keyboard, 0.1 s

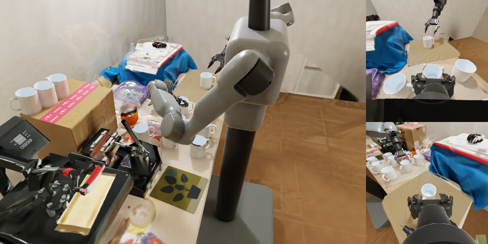R 198 799 1559, -62 73 -30, -44 0 90, 89. L -2 849 1244, 42 66 63, 83 1 -56, 89. Camera 918, 0 62 78, 100 -1 0

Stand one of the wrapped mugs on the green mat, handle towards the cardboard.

R> d3 r4 w1 L> d1 x4
